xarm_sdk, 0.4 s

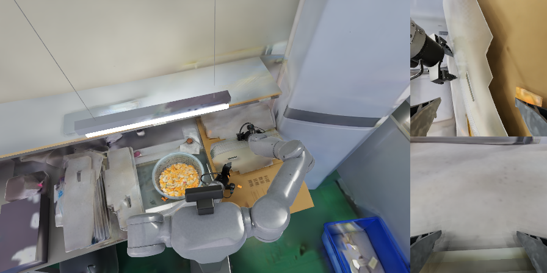R 610 -291 24, 74 7 -67, 9 -100 0, 82. L 379 -147 49, 78 -49 -39, -33 21 -92, 81. Camera -184 7 1273, 54 -4 -84, -11 -99 -3
right.set_servo_cartesian([609.8, -290.9, 24.4, 179.7, -47.6, 5.5])
right.set_gripper_position(841)
left.set_servo_cartesian([379.0, -146.7, 49.5, -112.9, 0.1, -122.5])
left.set_gripper_position(838)

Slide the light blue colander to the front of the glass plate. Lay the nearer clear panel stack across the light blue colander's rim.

right.set_servo_cartesian([602.0, -292.4, 15.7, 179.5, -46.3, 5.6])
right.set_gripper_position(842)
left.set_servo_cartesian([401.0, -161.6, 50.8, -112.6, -0.2, -122.4])
left.set_gripper_position(801)
